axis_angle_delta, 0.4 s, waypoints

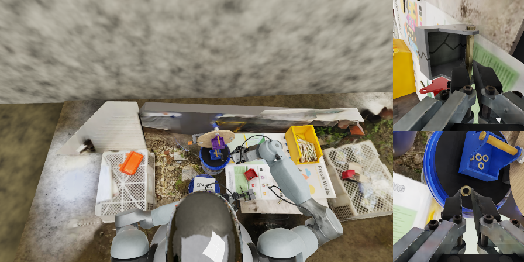R 465 -166 112, 21 52 -83, 86 31 41, 11. L 259 -244 28, 21 -79 -57, -14 55 -82, 8. Camera 59 8 1267, 44 1 -90, -1 -100 -2

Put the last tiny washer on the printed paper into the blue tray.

right position: 1.6 3.0 0.0; rotation: 0.35 -0.57 0.75 1.1; gripper: 0.6
left position: 0.0 0.0 0.0; rotation: 0.13 0.36 0.93 0.9; gripper: 0.0
